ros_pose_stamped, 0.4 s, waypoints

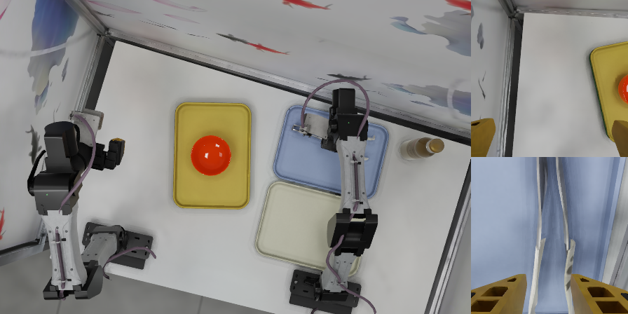R 430 -227 86, -1 -2 -100, 100 -7 -1, 34. L 275 355 321, 49 0 -87, 0 -100 0, 94. Camera 255 1 1543, 4 2 -100, 22 -98 -1
right_pose: {position: {x: 0.4298, y: -0.2268, z: 0.0855}, orientation: {x: 0.732, y: 0.681, z: -0.010, w: 0.003}}
right_gripper: {position: 0.0340}
left_pose: {position: {x: 0.2747, y: 0.3553, z: 0.3211}, orientation: {x: 0.967, y: -0.001, z: 0.254, w: 0.002}}
left_gripper: {position: 0.0940}

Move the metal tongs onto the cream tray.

right_pose: {position: {x: 0.4354, y: -0.2269, z: 0.0233}, orientation: {x: 0.709, y: 0.705, z: -0.007, w: 0.000}}
right_gripper: {position: 0.0784}
left_pose: {position: {x: 0.2747, y: 0.3553, z: 0.3213}, orientation: {x: 0.967, y: -0.001, z: 0.254, w: 0.002}}
